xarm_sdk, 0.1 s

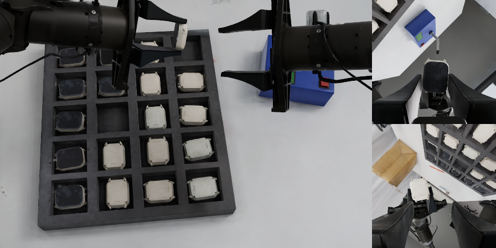R 327 -89 231, 25 86 -46, -82 -7 -57, 53. L 362 -8 219, 19 -90 -39, 72 -14 68, 38. Camera -10 0 724, 41 -5 -91, -1 -100 5
right.set_servo_cartesian([327.1, -89.0, 230.6, -128.5, 43.0, -44.5])
right.set_gripper_position(447)
left.set_servo_cartesian([361.7, -7.7, 218.6, 120.1, 38.2, 31.8])
left.set_gripper_position(324)

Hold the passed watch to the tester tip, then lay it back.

right.set_servo_cartesian([344.4, -82.4, 240.4, -121.8, 44.8, -44.6])
right.set_gripper_position(455)
left.set_servo_cartesian([347.2, -34.1, 239.3, 119.5, 51.4, 33.4])
left.set_gripper_position(232)
